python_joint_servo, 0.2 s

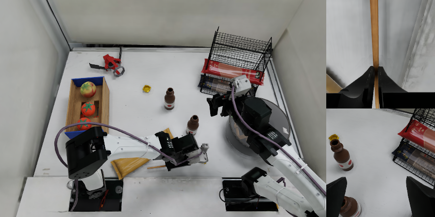R joints 31 46 42 -7 10 2, 286 -165 262, 92 35 -21, 35 -93 1, 79. L joints -73 96 59 -35 2 10, 95 -7 38, 5 -33 -94, -99 -12 -1, 6. Camera -155 46 951, 49 -1 -87, 0 -100 1
right.servo_j([0.549, 0.797, 0.728, -0.130, 0.179, 0.030])
right.gripper.move(0.079)
left.servo_j([-1.274, 1.670, 1.036, -0.610, 0.033, 0.176])
left.gripper.move(0.006)

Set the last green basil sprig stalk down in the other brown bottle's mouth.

right.gripper.move(0.080)
left.servo_j([-1.273, 1.710, 0.982, -0.593, 0.030, 0.176])
left.gripper.move(0.000)
